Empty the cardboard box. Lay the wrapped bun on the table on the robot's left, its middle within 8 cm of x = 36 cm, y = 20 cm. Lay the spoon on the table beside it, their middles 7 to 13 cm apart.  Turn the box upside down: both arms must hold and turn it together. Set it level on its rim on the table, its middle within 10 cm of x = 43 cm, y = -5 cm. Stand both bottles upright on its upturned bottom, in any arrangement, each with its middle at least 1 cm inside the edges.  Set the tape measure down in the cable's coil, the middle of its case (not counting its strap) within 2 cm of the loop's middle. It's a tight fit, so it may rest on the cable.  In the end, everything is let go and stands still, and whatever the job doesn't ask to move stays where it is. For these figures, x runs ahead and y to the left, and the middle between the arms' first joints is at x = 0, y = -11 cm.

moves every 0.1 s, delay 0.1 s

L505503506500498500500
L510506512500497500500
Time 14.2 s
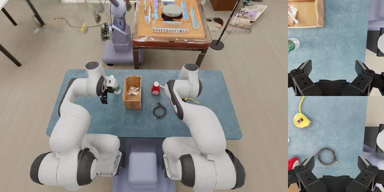C560 R558733378500600496497496400085e553645263 L433731385500600499495499400085e428646267

L519511522500494500489
L528516531500492500489
L533519535499491500492
L535522538498491499492
L536522540498490499492
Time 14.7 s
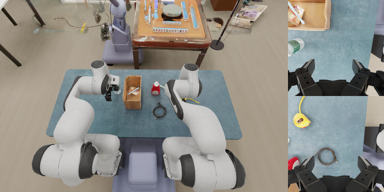C560 R558733378500600496497496400085e553645263 L439734392498600502502502400073e429643273

L537522542498490499493
L530518533498492499500
L531518533498492498492
L532518535498491498492
L535519538499490498494
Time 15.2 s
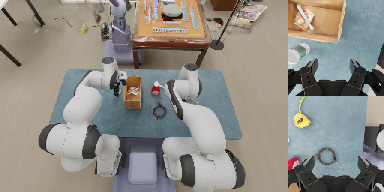C560 R558733378500600496497496400085e553645263 L448740403498600501512501401060e431638290

L529517531499492498500
L530519532498492498481
L531520534498491499481
L534521538499490499483
L529518532499492499493
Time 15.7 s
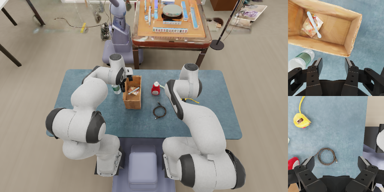C560 R558733378500600496497496400085e553645263 L458745414498600500522500402041e433637304

L526518532499493500500
L523517530499493500500
L521515529500493501500
L519514526500494501500
L517513522500495501500
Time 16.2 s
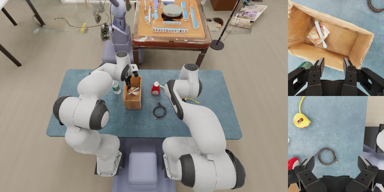C560 R558733378500600496497496400085e553645263 L466749423500600499530499405038e435638317

L514511518500496501500
L511509516501497502500
L510508514501498502500
L509508514501498501500
L509508513
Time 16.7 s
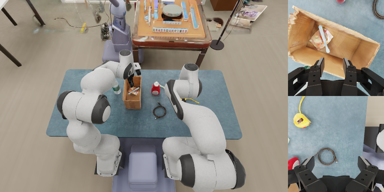C560 R558733378500600496497496400085e553645263 L470752427500600499534499406038e436640323

L509508513501497501500
L508508512
L507507509
L505506507
L504505506
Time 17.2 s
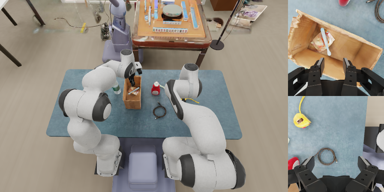C560 R558733378500600496497496400085e553645263 L472753430500600499536499407038e436641326

L503505506
L503504505
L503504504
L502503503
L501502502
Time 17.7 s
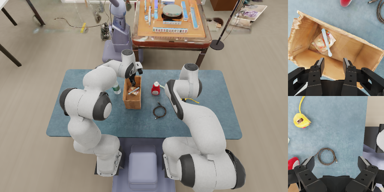C560 R558733378500600496497496400085e553645263 L472754431499600499536500407038e436641327

hold
hold
hold
hold
L497509500499500502500
L495519500499500503500
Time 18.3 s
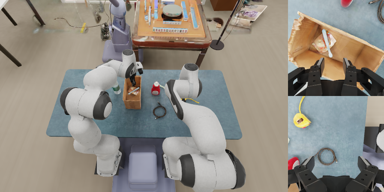C560 R558733378500600496497496400085e553645263 L473754431499600500536500407038e436642329

L493533500498499505500
L493544501497499505500
L493549500497499505500
L492551501497499506500
L491551501497499506500
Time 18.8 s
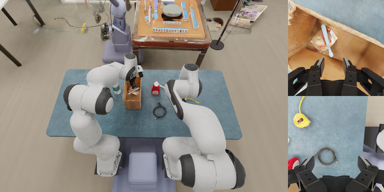C560 R558733378500600496497496400085e553645263 L470766431492600497537500407038e437644335

L491548502498499506500
L492545503498499506500
L493540505498499505500
L494534505498499505500
L495528506499499504500
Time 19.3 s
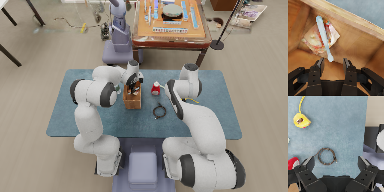C560 R558733378500600496497496400085e553645263 L467784431484599494538500407038e439650346

L496522505499499503500
L497514505
L497511504
L496509504500499502500
L496509503
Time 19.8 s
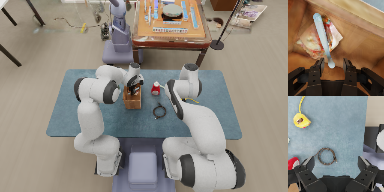C560 R558733378500600496497496400085e553645263 L466791432481598492538500408038e440654352

L497510503
L497511502500500502500
L497511502
L497509502
L498505502
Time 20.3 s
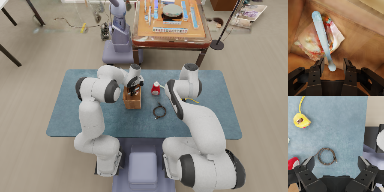C560 R558733378500600496497496400085e553645263 L465795432479598492538500408038e441656354

L498502503
L498501502500499501462
L498501502500499501462
L498501502500499501465
L498501501499500500475
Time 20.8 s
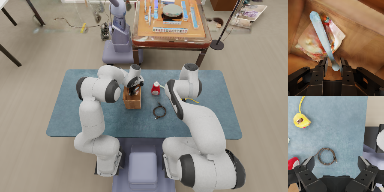C560 R558733378500600496497496400085e553645263 L465795432479597492539501408015e441656354

L498501500499500500485
L499500499499500500486
L499500499499500500486
L499499499499500500486
hold
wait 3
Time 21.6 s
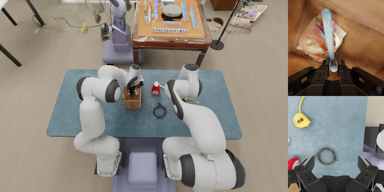C560 R558733378500600496497496400085e553645263 L464796433479597492539501408014e441657355

hold
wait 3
L500495498
L500490496
L499476493
L498463490
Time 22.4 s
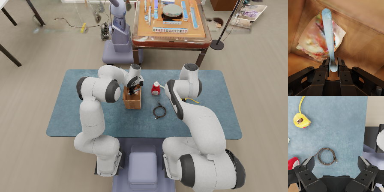C560 R558733378500600496497496400085e553645263 L464795432478597491539500408014e441656354

L498444489
L498431487
L498421486
L497417485
L495419485501502499490
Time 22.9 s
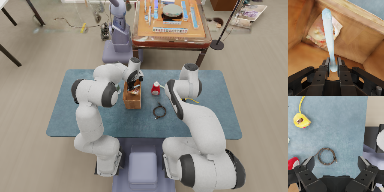C560 R558733378500600496497496400085e553645263 L464776432478597490539500408014e440649344

L493423486501504499490
L481441484501506500490
L471457481501507500490
L472476482500505500490
L465492478500504499490
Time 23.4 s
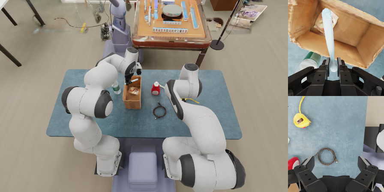C560 R558733378500600496497496400085e553645263 L460751429478597493533501405014e437642329

L460502475500505499490
L454506472501505499490
L464505477502504499490
L463506478503504499490
L462507479503505499490
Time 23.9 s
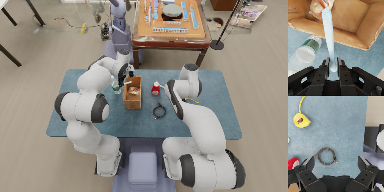C560 R558733378500600496497496400085e553645263 L447751424478597492527498404014e434639322

L457509478503506500490
L466507481503504500490
L464511484503505500490
L463516487504506501490
L458521488504507501490
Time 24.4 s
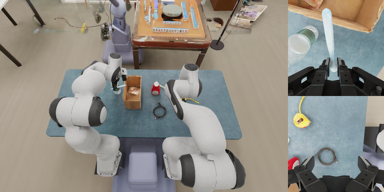C560 R558733378500600496497496400085e553645263 L435754419479597492522497403014e431638317

L455527489504507502490
L454529490503507502490
L456531491503507502490
L468524494503506501490
L469526496502506501490
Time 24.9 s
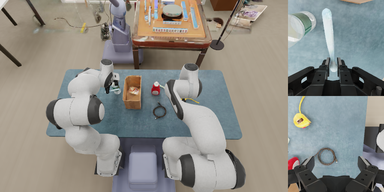C560 R558733378500600496497496400085e553645263 L420763416479598495515498401014e429638317

L468528497502507501490
L463531497502507502490
L470526497502506502490
L469528496502506501490
L469529497502506501490
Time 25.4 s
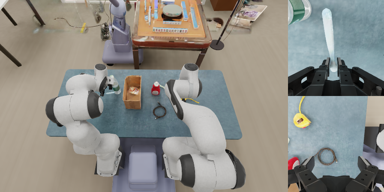C560 R558733378500600496497496400085e553645263 L409771416478598497509499400014e427640323

L464532497502507501490
L471526496502506501490
L472529496502506501490
L473532497502506501490
L472535497502506500490
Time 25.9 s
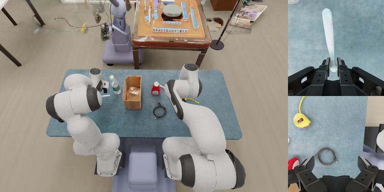C560 R558733378500600496497496400085e553645263 L397781415478597498503499400014e424642330

L480528497502505500490
L486530497502504500490
L491528499502503500490
L494528501502503500490
L495526501
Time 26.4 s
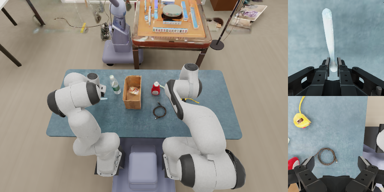C560 R558733378500600496497496400085e553645263 L391791414478598499499499400014e421645337

L495523502
L496517503
L497514503
L498512503
L499512503
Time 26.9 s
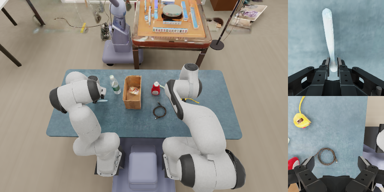C560 R558733378500600496497496400085e553645263 L389797414478598499497498400014e420648343

L500513502
L501513502
L501511502
L501508502
L501505503
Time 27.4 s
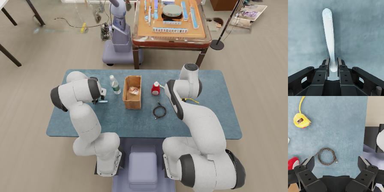C560 R558733378500600496497496400085e553645263 L389801414478598499497498400014e419650346

L501504503503500501524
L502503503503500501524
L502503501502500500524
L502502500501500500515
L502501499500500500506
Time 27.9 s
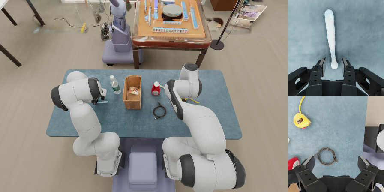C560 R558733378500600496497496400085e553645263 L389802415477597501497500400035e419651347

hold
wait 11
L500491499
L500482499
L508465499500501499500
L516450498
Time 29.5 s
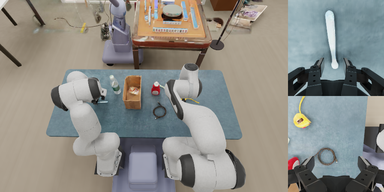C560 R558733378500600496497496400085e553645263 L389801415477597501497501400038e419650345

L533441496501504497500
L547438494501506495500
L558441490501507494500
L564444488501508494500
L566447488501509494500
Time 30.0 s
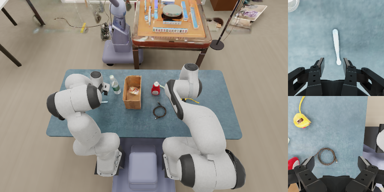C560 R558733378500600496497496400085e553645263 L402782417480598504493503400038e424642330

L566449488501509494500
L565449489501509494500
L564449490501509494500
L558457493501508494500
L552465497501508495500
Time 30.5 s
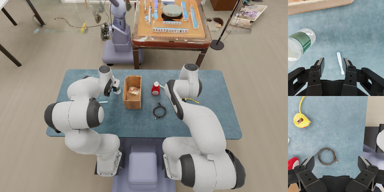C560 R558733378500600496497496400085e553645263 L429762416487599509482507402038e430638312

L545472501500507495500
L543481509499507495516
L543486518499506495516
L544490524499506495514
L533495521498505496505
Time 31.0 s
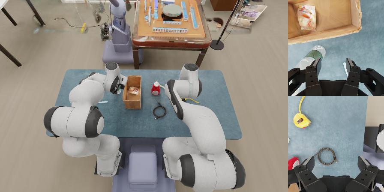C560 R558733378500600496497496400085e553645263 L445754418491599513475511404054e431637307

L534499524498505496514
L536501527498505496514
L541501531498506495511
L536501527498505496500
L535501526498505496517
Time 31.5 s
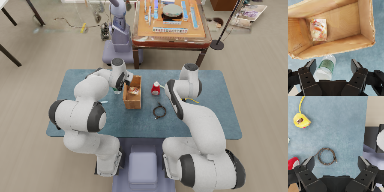C560 R558733378500600496497496400085e553645263 L455753425494599514471512405068e433638313

L532501525498504496517
L530501523498504496514
L528500521498503496505
L525500518498503496500
L521500515498503496500
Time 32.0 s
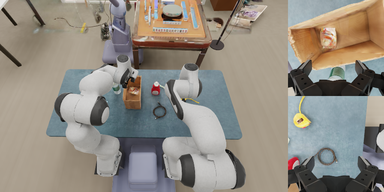C560 R558733378500600496497496400085e553645263 L465754432497599515467513406085e435639321

L518500513498502497500
L516500511498502497500
L515500510498502497500
L515499510498502497500
L516499510498502497500
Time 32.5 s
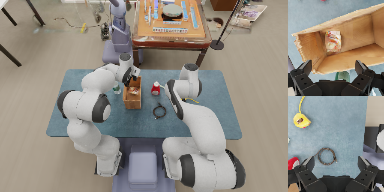C560 R558733378500600496497496400085e553645263 L469754436498599516466514407085e436640324

L515499509498502497500
L512500507498502497500
L510500505498502497500
L508500504498501498500
L508499503498501498500
